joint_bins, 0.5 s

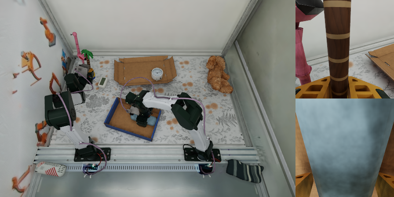R joints 59 121 88 -60 1 -15, 210 11 23, -1 -6 -100, 95 -31 1, 70. L joints 13 104 45 51 27 14, 483 362 162, 97 -21 -10, -23 -96 -17, 16. Camera -179 -1 946, 50 0 -87, 0 -100 0

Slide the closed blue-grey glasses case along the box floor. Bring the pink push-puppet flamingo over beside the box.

138 126 139 117 129 138 95 120 111 131 91 128 150 0
